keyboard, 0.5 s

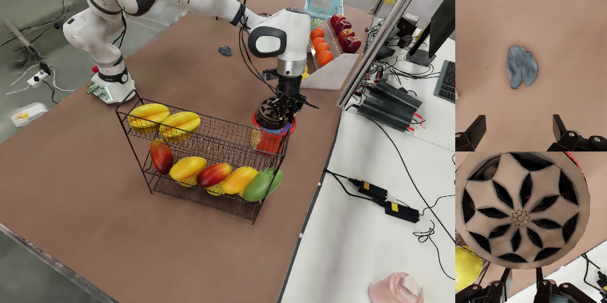R 257 652 611, 12 94 -32, 93 0 36, 32. L 27 702 1422, -1 100 0, -98 -1 -19, 86. Camera 871, 5 81 58, 100 -6 0

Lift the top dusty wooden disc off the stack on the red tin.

R> a8 w20
